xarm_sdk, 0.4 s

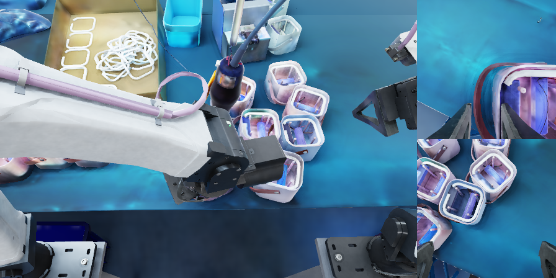R 211 -285 214, 52 22 -83, 38 -93 -1, 89. L 152 43 75, 42 20 -89, 43 -90 0, 25. Camera -71 16 557, 53 -2 -85, -2 -100 1
right.set_servo_cartesian([210.6, -285.2, 214.1, -179.2, -34.3, 21.8])
right.set_gripper_position(845)
left.set_servo_cartesian([152.0, 42.8, 75.0, -179.7, -27.7, 25.1])
left.set_gripper_position(236)

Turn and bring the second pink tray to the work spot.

right.set_gripper_position(850)
left.set_servo_cartesian([144.3, 77.3, 127.9, -180.1, -27.3, 25.2])
left.set_gripper_position(516)
